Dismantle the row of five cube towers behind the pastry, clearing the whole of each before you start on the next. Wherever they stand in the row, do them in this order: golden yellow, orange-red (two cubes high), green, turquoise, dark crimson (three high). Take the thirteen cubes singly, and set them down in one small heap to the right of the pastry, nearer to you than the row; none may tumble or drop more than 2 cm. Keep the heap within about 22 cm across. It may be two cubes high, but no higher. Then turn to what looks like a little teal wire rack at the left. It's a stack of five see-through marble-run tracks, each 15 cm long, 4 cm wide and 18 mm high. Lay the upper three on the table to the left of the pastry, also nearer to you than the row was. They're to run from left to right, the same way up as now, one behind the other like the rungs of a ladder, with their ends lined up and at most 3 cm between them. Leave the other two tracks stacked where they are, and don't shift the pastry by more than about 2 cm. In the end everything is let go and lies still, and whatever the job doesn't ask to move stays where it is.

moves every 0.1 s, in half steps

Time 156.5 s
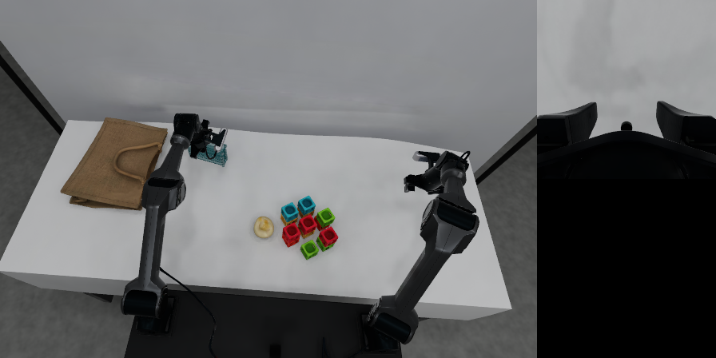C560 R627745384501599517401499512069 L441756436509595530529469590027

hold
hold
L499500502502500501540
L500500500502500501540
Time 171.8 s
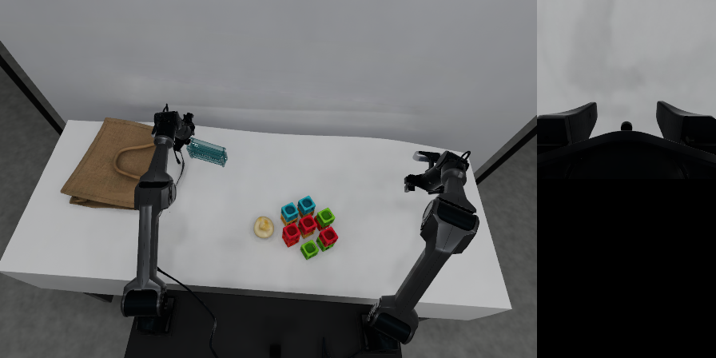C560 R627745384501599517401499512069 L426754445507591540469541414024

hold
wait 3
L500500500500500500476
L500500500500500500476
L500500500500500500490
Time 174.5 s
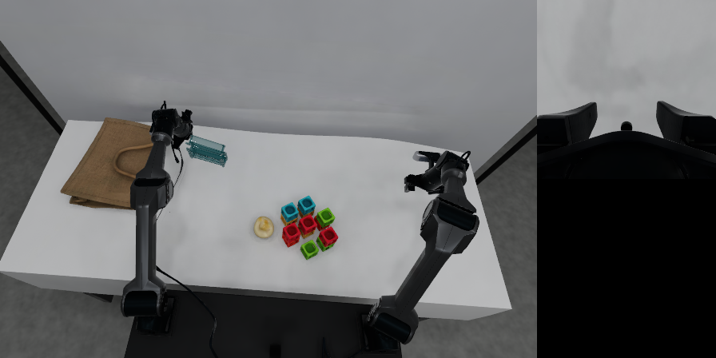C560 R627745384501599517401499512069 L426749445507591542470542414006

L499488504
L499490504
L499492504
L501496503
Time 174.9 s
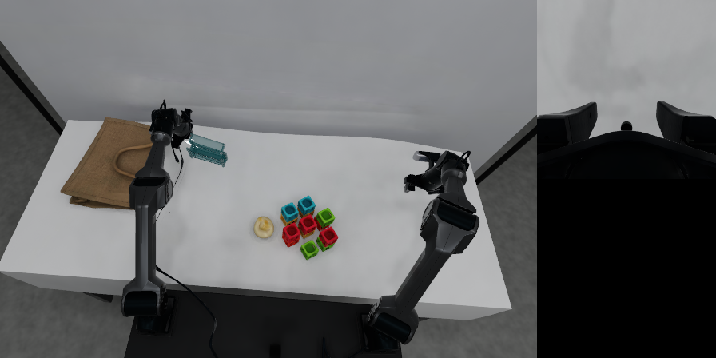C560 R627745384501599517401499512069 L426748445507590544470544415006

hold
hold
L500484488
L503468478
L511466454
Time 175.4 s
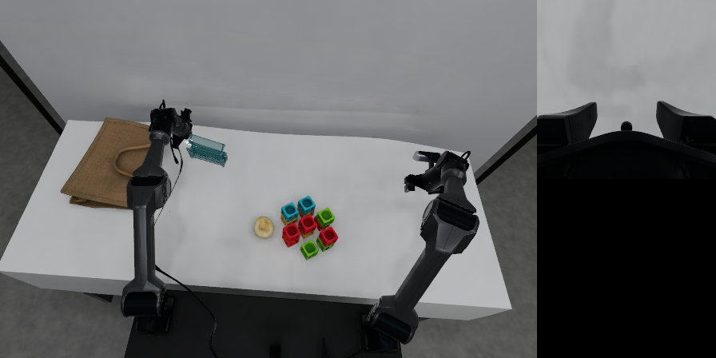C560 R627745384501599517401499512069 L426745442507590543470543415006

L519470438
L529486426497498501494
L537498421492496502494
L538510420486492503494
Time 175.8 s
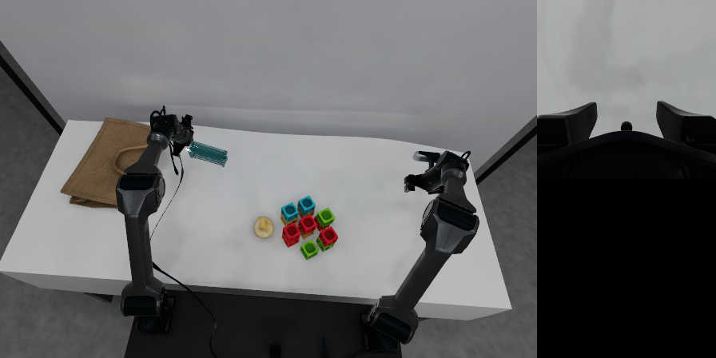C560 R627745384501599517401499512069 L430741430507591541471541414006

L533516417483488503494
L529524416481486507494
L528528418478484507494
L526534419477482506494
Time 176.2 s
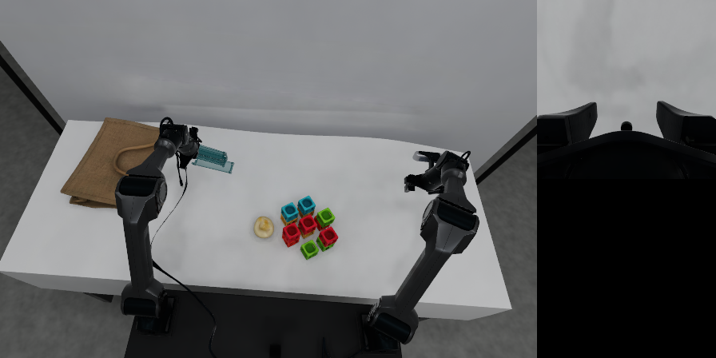C560 R627745384501599517401499512069 L435744417502595532477532408006

L525540418475482505494
L521546413472482506494
L519550412471482507494
L519556417472484506494
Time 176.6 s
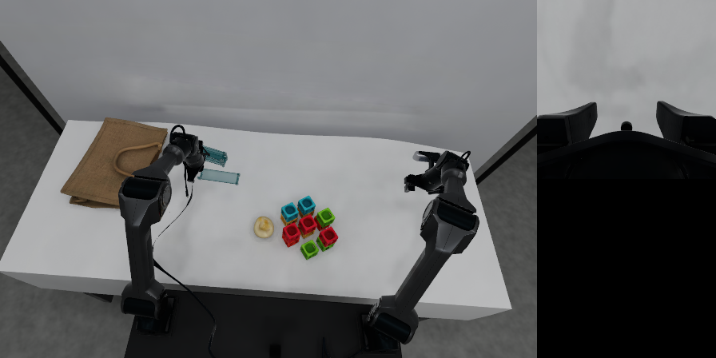C560 R627745384501599517401499512069 L440750406498598521486520403006

L517558423475486505494
L512560434478488505494
L508560443481490504494
L505562456482492505494
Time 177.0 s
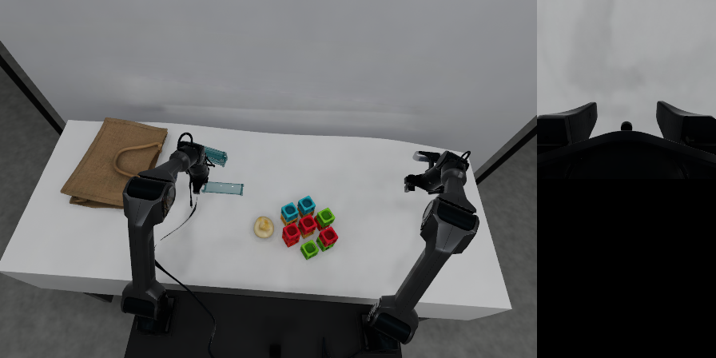C560 R627745384501599517401499512069 L442757397497599511492511401006

L502562463485494505494
L502546475491496503494
L500542481493498503494
L498540484495500504494
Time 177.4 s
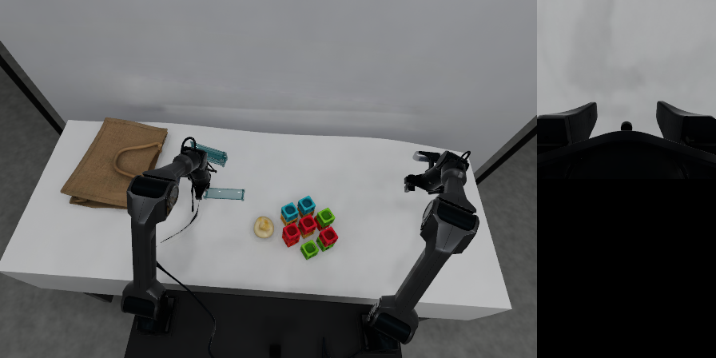C560 R627745384501599517401499512069 L443763394496600508494508400006

L500536486495500504494
L498536484493500503494
L498534484493500503494
L497532486495500504494
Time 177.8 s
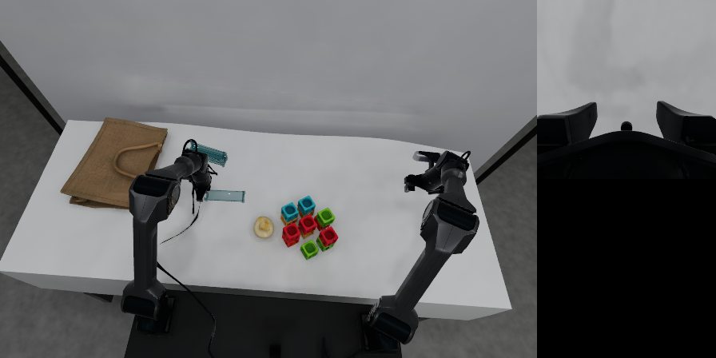C560 R627745384501599517401499512069 L443766394496600508495507400006

L497530486495500504494
L497532486495500504494
L497528486493502503494
L498528484493502503494
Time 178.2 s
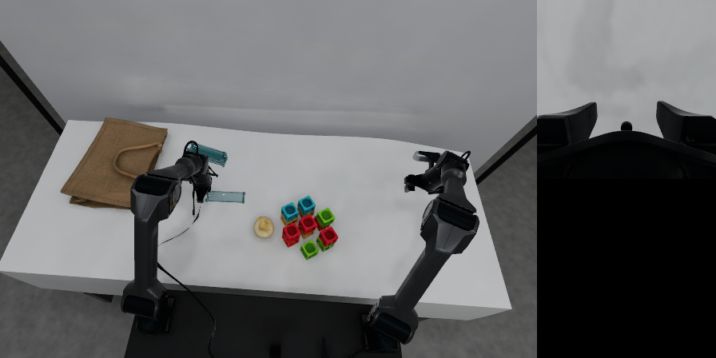C560 R627745384501599517401499512069 L443768394496600508495507400006

L497526486495502504494
L497522486495500504494
L497520486495500504494
L497518483495502504494
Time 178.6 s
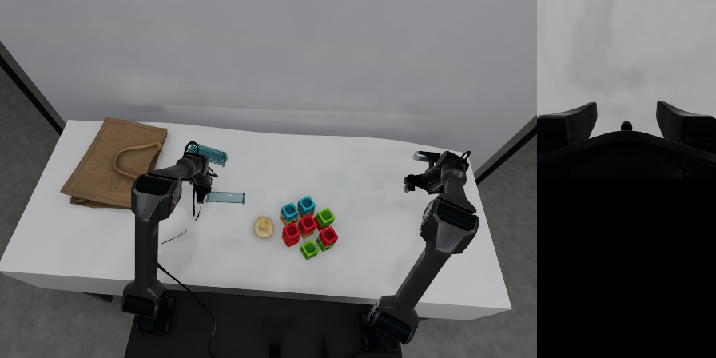C560 R627745384501599517401499512069 L443769394496600508495508400006

L498518484495502504494
L497518486493502503514
L497516486493502503514
L497514486495500504510
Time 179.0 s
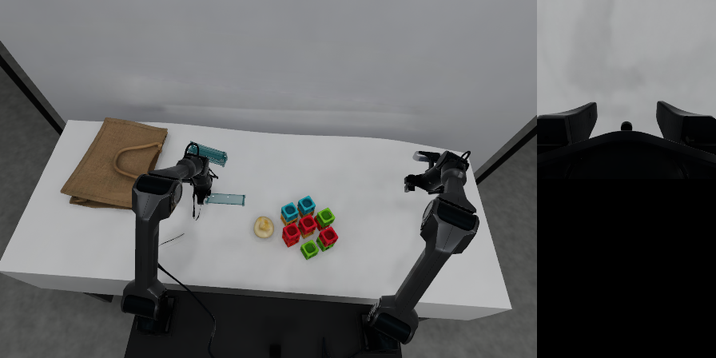C560 R627745384501599517401499512069 L443771393496600507494507400019

L498508492
L499504494
L499502497
hold
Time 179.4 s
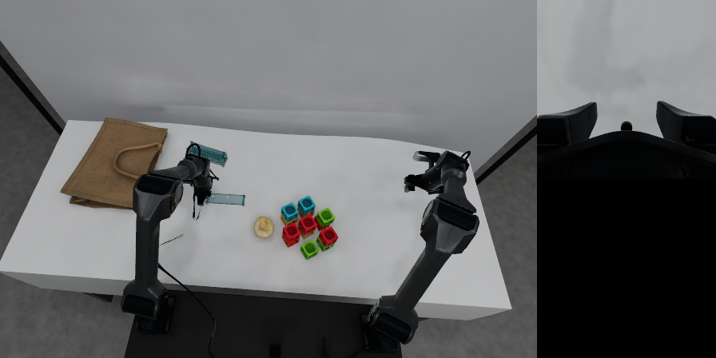C560 R627745384501599517401499512069 L443772393495600506494506400019

hold
L500488500
L500474500
L501450503
L500428507501502498500
L502422530507508500521
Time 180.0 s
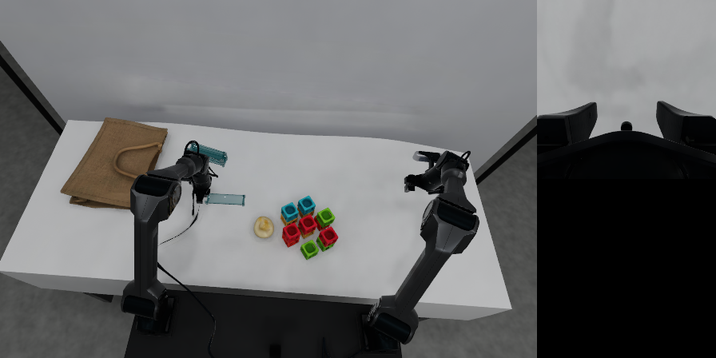C560 R627745384501599517401499512069 L442766393494600506494505400024

L505422551513514499521
L504436570516520498527
L505446577516522498518
L502458580518524498515
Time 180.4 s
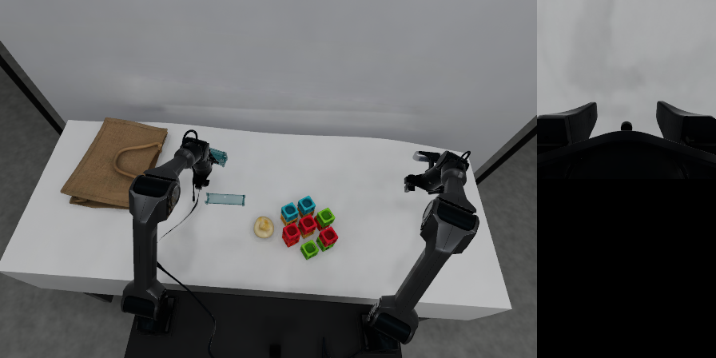C560 R627745384501599517401499512069 L444756404495599516483515403058

L501472579517524497507
L500482577514522497500
L503482579515520495500
L502484570512516496500
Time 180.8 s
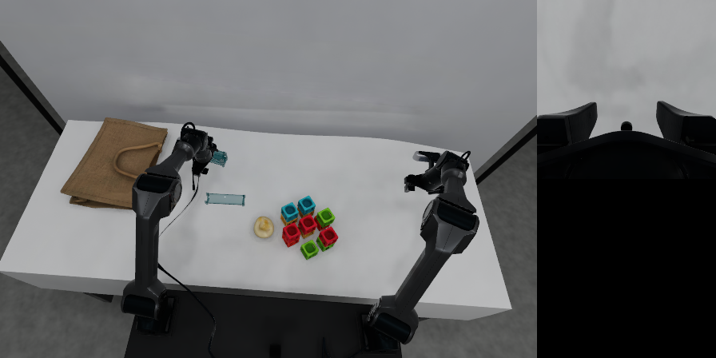C560 R627745384501599517401499512069 L444754417499597525471523407063

L502486563509514497500
L500488540505508496500
L500490533
L499490531
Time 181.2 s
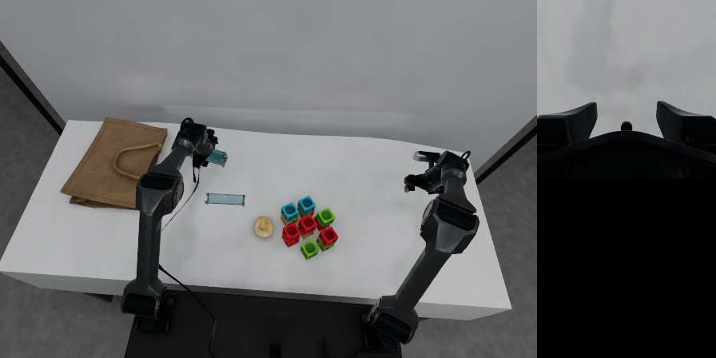C560 R627745384501599517401499512069 L445754425501596528468526409063

L500490529
L498492525
L499494521
L499494521
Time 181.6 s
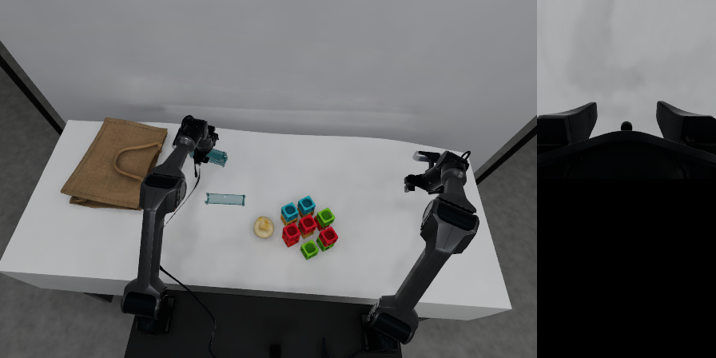C560 R627745384501599517401499512069 L445754428501596527468525409063

L498492518
L499494516
L499498516
L498500513
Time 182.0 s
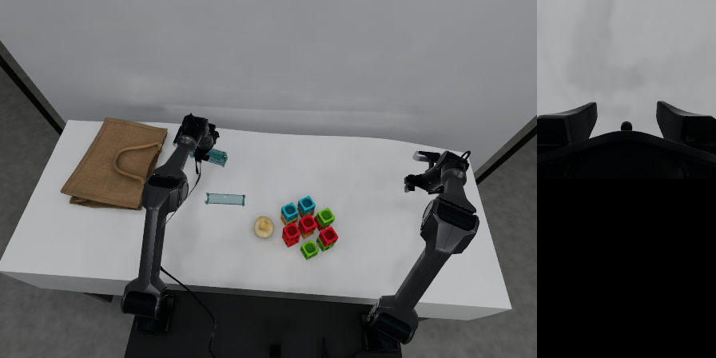C560 R627745384501599517401499512069 L445755431501596527468525409063

L499498509
L498494506
L497490505
L498488503
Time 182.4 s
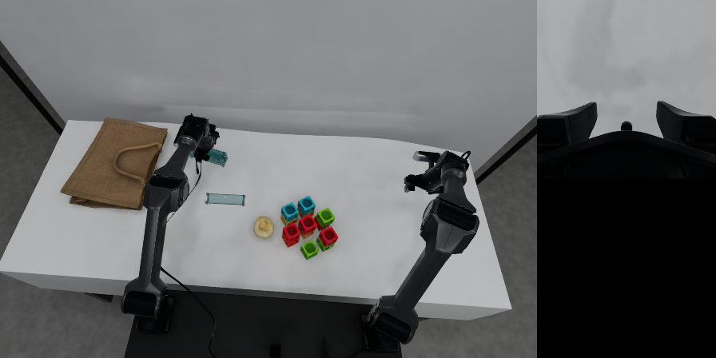C560 R627745384501599517401499512069 L445756431501597526468525409063

L498488503
L498490503
L498490503
L499490504
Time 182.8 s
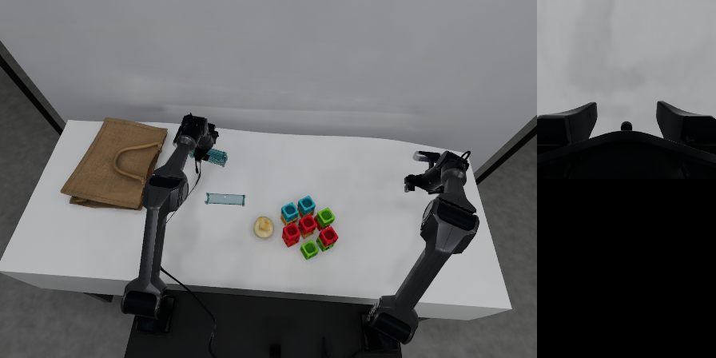C560 R627745384501599517401499512069 L445755431502596526468525409063

L501492503
L502496501
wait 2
L501512503
L499522504499502502500
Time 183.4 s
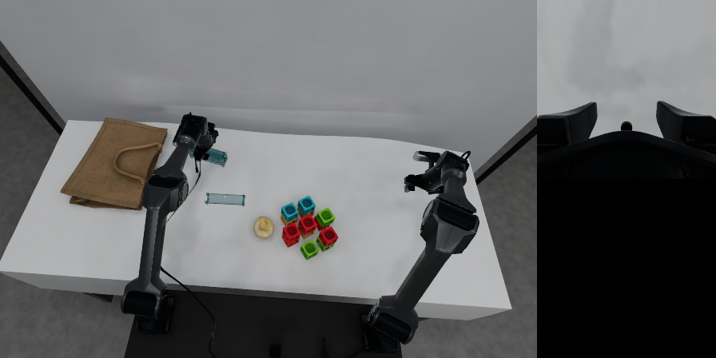C560 R627745384501599517401499512069 L445755432502596527468526409063

L501530506496502502500
L499526504
L498526499
L498522499
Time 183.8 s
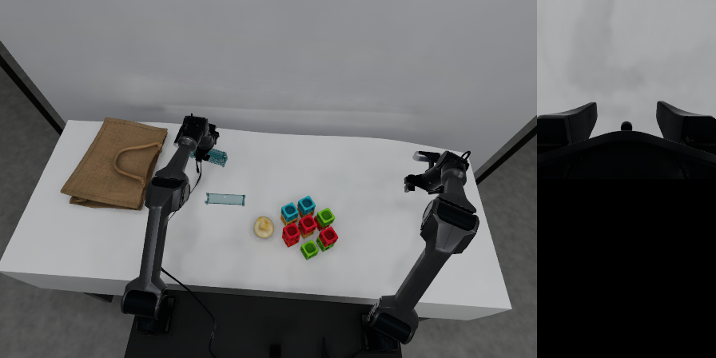C560 R627745384501599517401499512069 L445758432502597525467524409063

L499524502496500502500
L498522503
L497522501
L498522499
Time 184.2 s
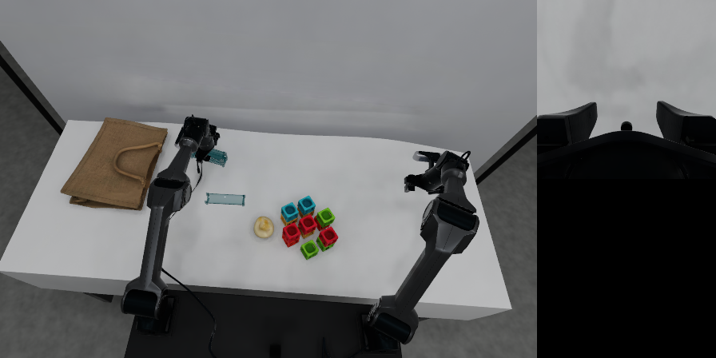C560 R627745384501599517401499512069 L445761433502597525467524409063

L498518499
L498512499
L498508499
L498508499
L498508499
L500508500
L500508500
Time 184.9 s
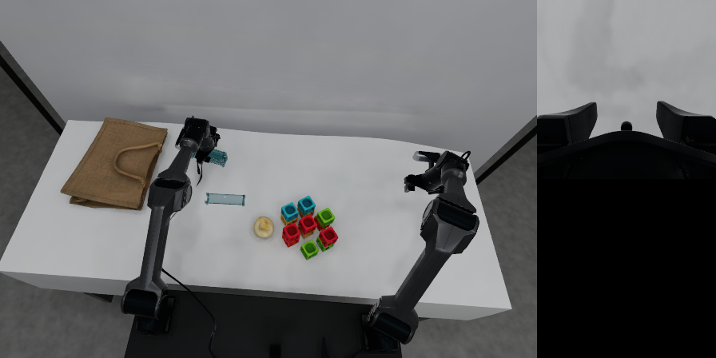C560 R627745384501599517401499512069 L445762433501597524467523408063

L497506501
hold
hold
hold
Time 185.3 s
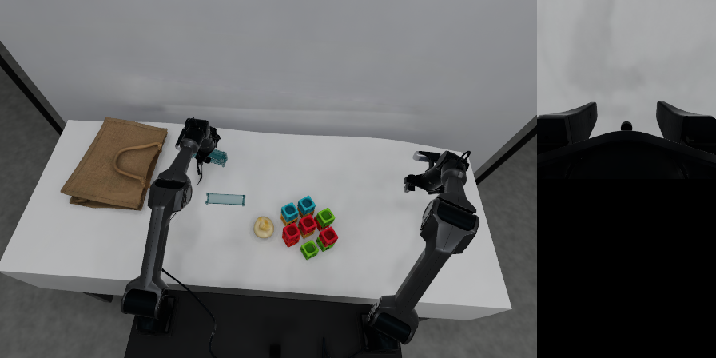C560 R627745384501599517401499512069 L445763433501597523467523408063

hold
hold
hold
hold
L500500500499500502470
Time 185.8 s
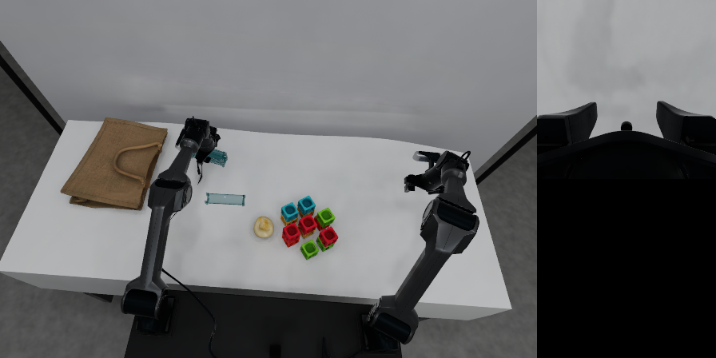C560 R627745384501599517401499512069 L445762433501597524467523408056

L500500500499500502470
L499500497497500501484
L499502497497500501495
L499502497498500499495
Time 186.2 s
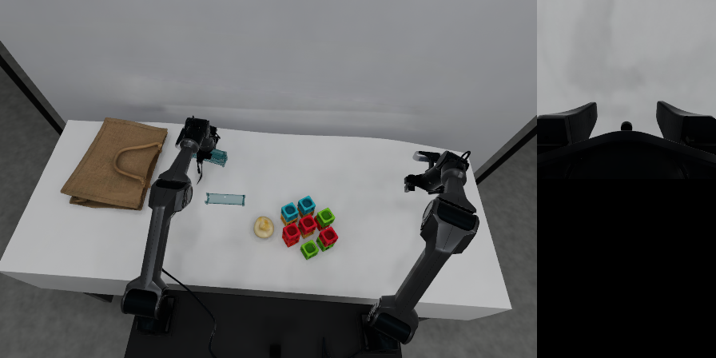C560 R627745384501599517401499512069 L445762433501597524467523409038

L501500498500500500495
L502502497500500500505
L501502496
hold
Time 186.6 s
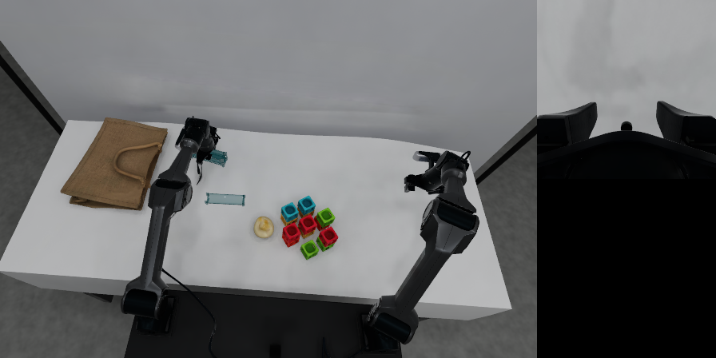C560 R627745384501599517401499512069 L445762433501597523467522408038

hold
L502498501
L500494500
L501490498
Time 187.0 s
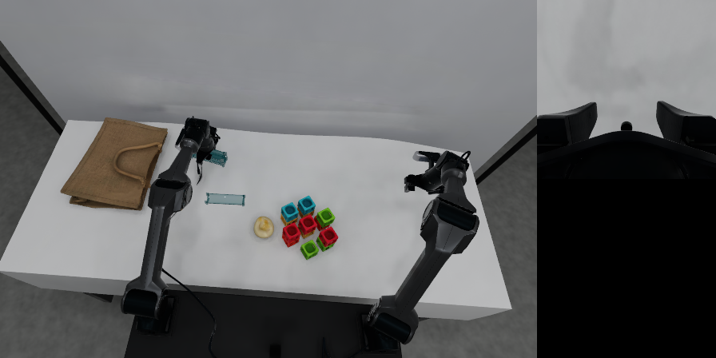C560 R627745384501599517401499512069 L445762433501597523467522408038

L501484498
L500476500
L500470500
L500462500504500498500
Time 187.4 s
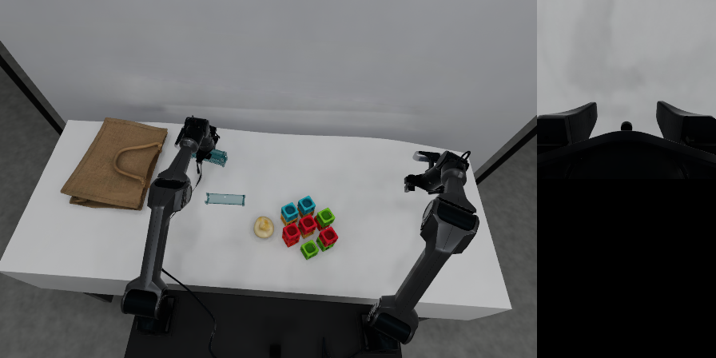C560 R627745384501599517401499512069 L445761432501597523467522408038

L501458498
L500466500
L503476502
L503486502
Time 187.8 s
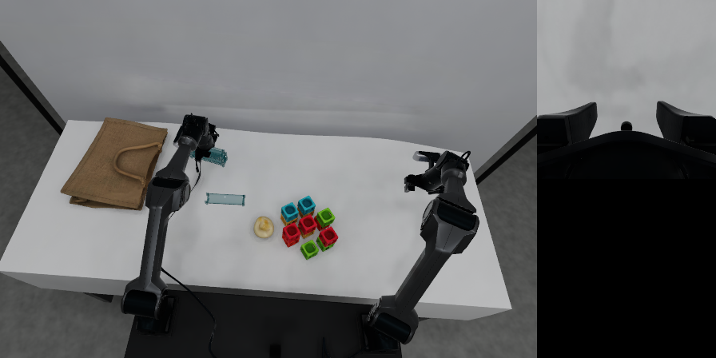C560 R627745384501599517401499512069 L444757432501597524467523408038

L503488502
L503488502
L502488504
L502488504
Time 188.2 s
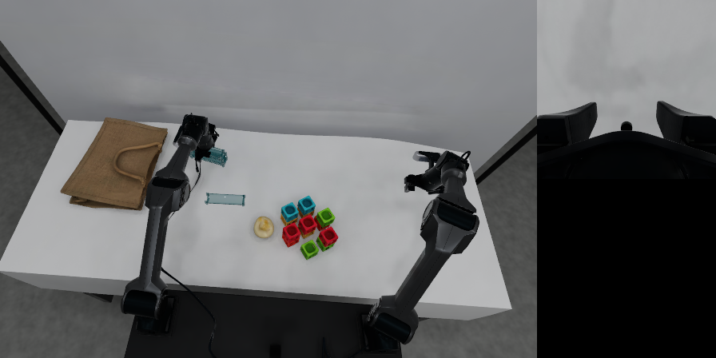C560 R627745384501599517401499512069 L444757432501597524467523408038

L501492503
L502494501
L502496501
hold
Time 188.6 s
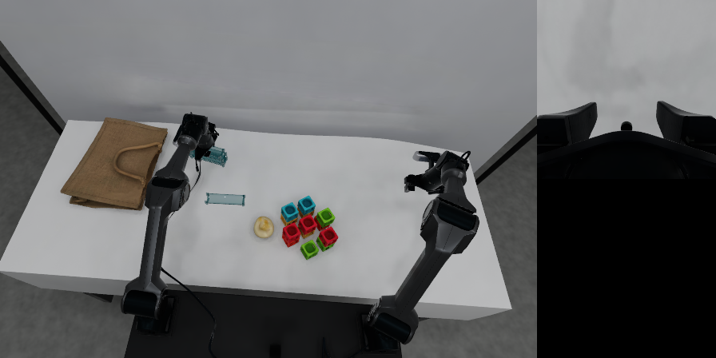C560 R627745384501599517401499512069 L445756432501597524467523409038

hold
hold
L505490484
L508478469
L517478449500498500500
